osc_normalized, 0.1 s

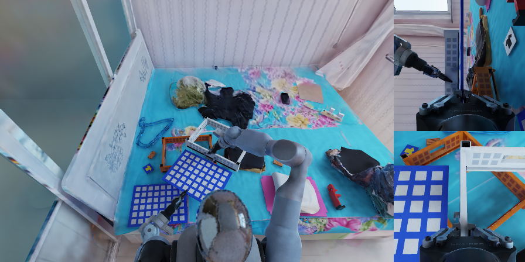R 626 -25 198, 26 40 -88, 84 -55 0, 12. L 381 120 158, 78 -63 0, 0 0 -100, 5. Camera -120 66 1236, 67 -1 -74, -2 -100 0

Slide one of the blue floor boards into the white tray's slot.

[0.000, 0.000, 0.000, 0.000, 0.000, 0.000, 1.00, 0.031, -0.016, -0.002, 0.000, 0.000, 0.000, 1.00]
